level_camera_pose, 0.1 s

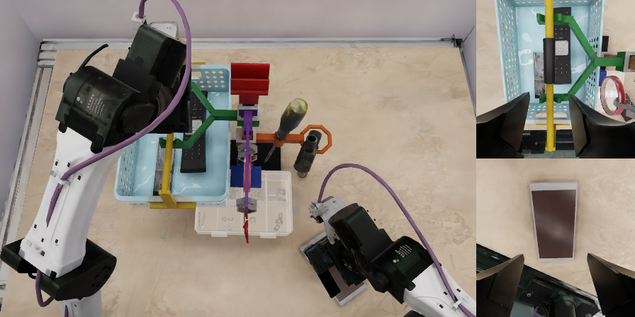R 197 903 155, -19 94 28, 84 1 54, 88. L -131 639 356, 1 81 59, 100 0 -3, 50. Camera 983, -2 92 40, 100 2 0
R549726289481594528584501554088 L467660339501581559600500497050

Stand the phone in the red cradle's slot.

R549726289481594528584501554089
